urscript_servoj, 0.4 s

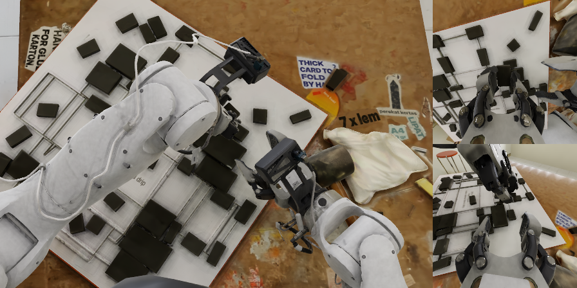R joints -72 -70 60 -95 -66 -33 22, 441 32 99, 44 85 -29, 89 -46 0, 66. L joints 51 -76 -58 -96 62 7 -88, 482 99 98, 36 -19 -91, -47 -88 0, 26. Camera 184 4 981, 27 10 -96, 35 -94 0
servoj([-1.2609, -1.2221, 1.0554, -1.6596, -1.1604, -0.5700, 0.3925]) # right
rq_move(116) # right
servoj([0.8971, -1.3181, -1.0041, -1.6670, 1.0833, 0.1242, -1.5295]) # left
rq_move(199) # left

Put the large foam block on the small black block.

servoj([-1.2468, -1.2407, 1.0465, -1.6428, -1.1686, -0.5631, 0.3953]) # right
rq_move(118) # right
servoj([0.8581, -1.2906, -0.8883, -1.7049, 1.0534, 0.2444, -1.5210]) # left
rq_move(221) # left
